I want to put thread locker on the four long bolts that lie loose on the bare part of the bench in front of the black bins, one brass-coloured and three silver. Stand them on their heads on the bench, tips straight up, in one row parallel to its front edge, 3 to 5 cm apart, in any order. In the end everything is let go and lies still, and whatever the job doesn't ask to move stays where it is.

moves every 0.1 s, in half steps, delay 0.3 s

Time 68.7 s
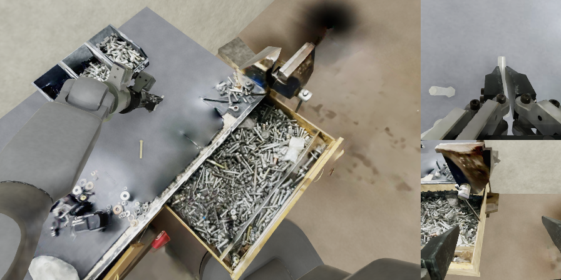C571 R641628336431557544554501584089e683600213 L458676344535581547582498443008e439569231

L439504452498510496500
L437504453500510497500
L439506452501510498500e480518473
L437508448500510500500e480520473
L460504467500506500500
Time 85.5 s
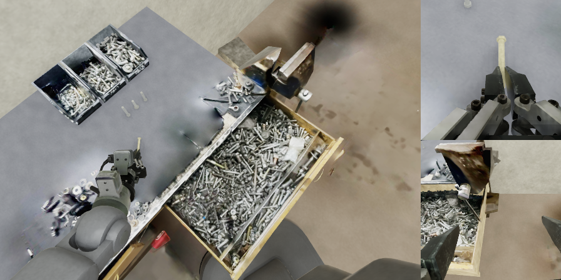C571 R641628336431557544554501584089e683600213 L443677303495565576599510497007e419568183

L464470535494520532500
L464470535493522533500
L465472533493522533500
L464472535493522533500
L465476530492522532500
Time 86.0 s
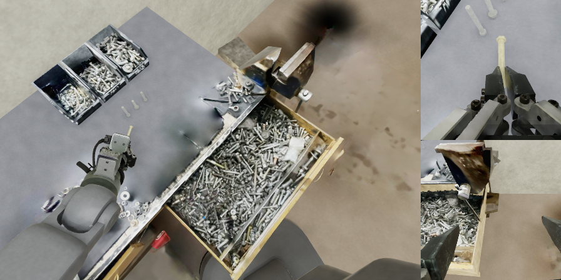C571 R641628336431557544554501584089e683600213 L436670312491567574589538477007e421560191

L465474530492520532500
L466476529492520532500
L471478528492522532500e517476530
L470482527490522534500e517478530
L471484525490522531500
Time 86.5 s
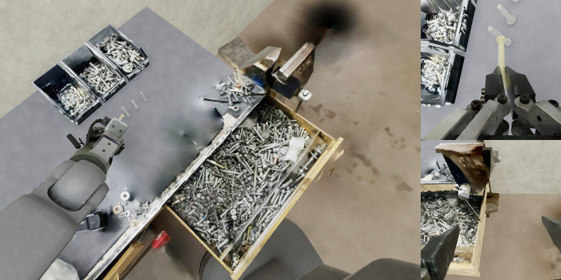C571 R641628336431557544554501584089e683600213 L428664320486569571568559456007e426552199

L475484524490522531500
L474486522490522531500
L478490521489522529500
L478492521489522529500
L482494519487524531500
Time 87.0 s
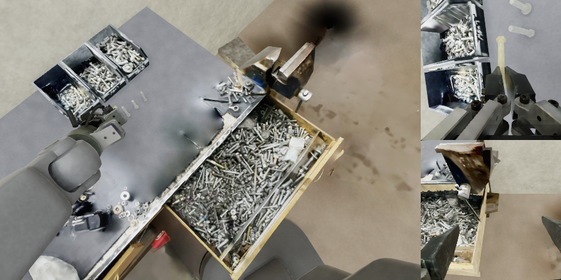C571 R641628336431557544554501584089e683600213 L423660326481570568537570439007e431545208

L482496516487524531500
L484498513489524529500
L485500511487522528500
L490504510486522530500
L492504509486524530500
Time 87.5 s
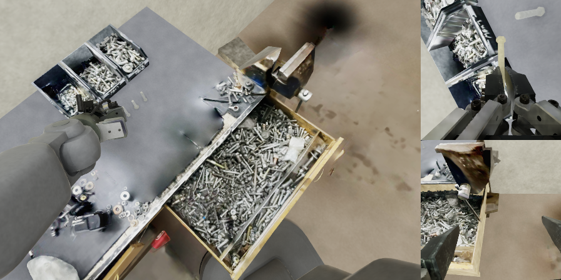C571 R641628336431557544554501584089e683600213 L419659330476572566503568427007e439540218

L495508503486524527500e519496524
L493510502486524527500e517500520
L500514500486524527500
L505518497484524528500
L504520493483524527500
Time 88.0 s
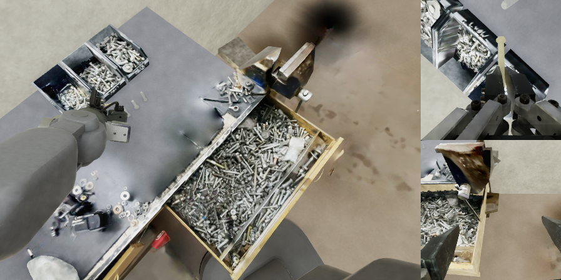C571 R641628336431557544554501584089e683600213 L417660332471573562470555422007e446538226

L505520491483524527500e510506516
L506522489483524527500e502510510
L515528489484524523500
L519530490482524524500
L510532488484522523500
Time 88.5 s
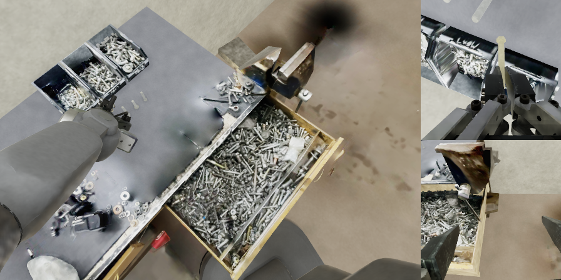C571 R641628336431557544554501584089e683600213 L418664331466574558441532426007e452538232

L506524489489514514500e486518499
L500520490490512512500e471522489
L507518495491512511500
L513516497491512511500
L505512497492510509500e488514498
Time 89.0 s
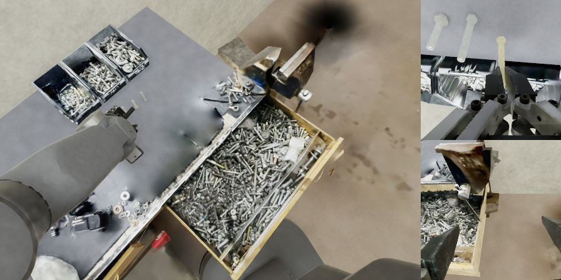C571 R641628336431557544554501584089e683600213 L420670329463574555425511435007e454540235

L501514493495506506500e475518490
L505516494497504503500
L508514496496504505500
L504510498e482514493
L498506499e472518484
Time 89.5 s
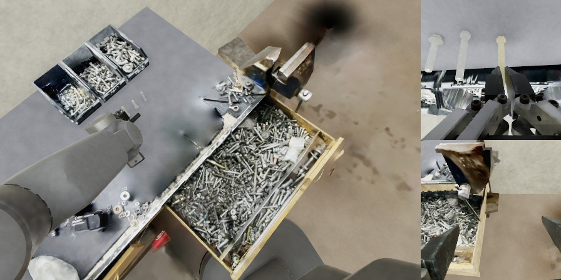C571 R641628336431557544554501584089e683600213 L422673328462575555419502441007e451543234

L501504498
hold
hold
hold
hold
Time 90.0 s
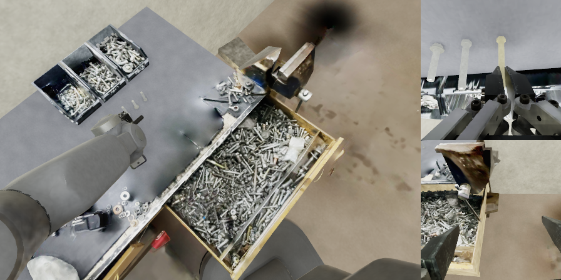C571 R641628336431557544554501584089e683600213 L423674328461575554419500441007e448546233

L500502500500500500516
L500500500500500500516
L500500500500500500512
Le480510486
L504490495e477504478
L509484489
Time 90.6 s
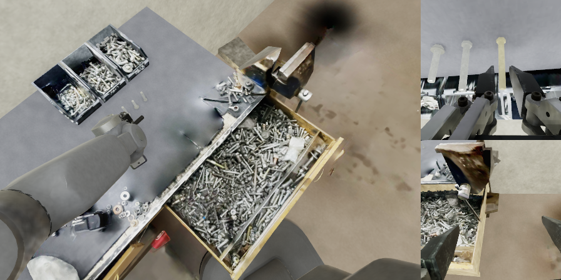C571 R641628336431557544554501584089e683600213 L423675328461575554419500441021e448545233

L519456480
L523434469
L528420466500502500515
L529416465500502500515e489444439
L523434475500502500511e488462449
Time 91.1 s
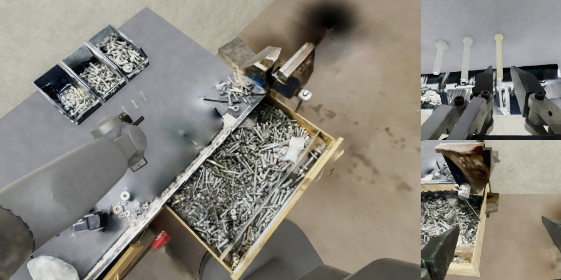C571 R641628336431557544554501584089e683600213 L425667323461575553419500441021e445541227

L519454487
L509478492
L501490498
hold
hold
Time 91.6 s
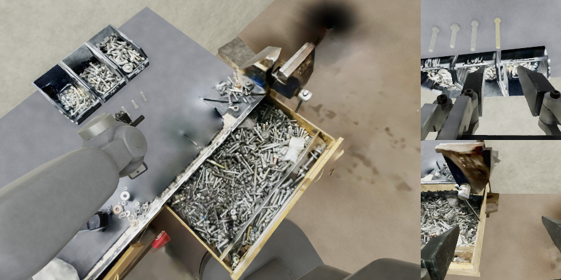C571 R641628336431557544554501584089e683600213 L430653318462575554419500442035e445531218

hold
hold
hold
hold
hold
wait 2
